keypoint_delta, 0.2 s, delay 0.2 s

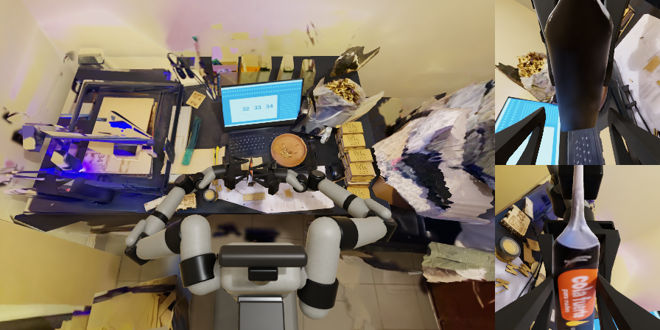R 8 1005 492, -99 8 13, 0 -84 54, 37. L -16 1023 526, 95 17 25, -1 84 -54, 60. Camera 1218, -1 88 47, 100 1 0

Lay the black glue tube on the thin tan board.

R500500500500469520500532480 L525504502501466519500533477
